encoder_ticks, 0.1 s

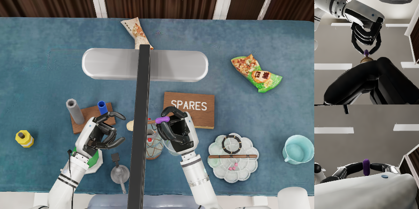R joints 32 -110 17 -96 -88 79 70, 352 -31 364, -1 50 86, 100 2 0, 13, tips 2 103 113, -13 117 145, -18 70 92, -34 75 80, -51 77 69. L joints -24 -92 -14 -103 88 68 -54, 351 76 296, 2 -87 50, 100 2 -1, 50, tips 0 91 126, 16 135 147, 20 69 88, 37 74 78, 53 77 69. Camera 7 -18 1209, 42 0 -91, 0 -100 0
2412,796,2240,954,1052,2949,2839,13,2,103,113,-13,117,145,-18,70,92,-34,75,80,-51,77,69,1772,1000,1892,877,3045,2819,1432,50,0,91,126,16,135,147,20,69,88,37,74,78,53,77,69

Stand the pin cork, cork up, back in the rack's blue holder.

2412,796,2240,954,1051,2949,2839,0,2,103,113,-13,117,145,-18,70,92,-34,75,80,-51,77,69,1754,994,1882,871,3033,2812,1446,50,0,92,126,16,134,147,20,69,88,37,74,78,53,77,69
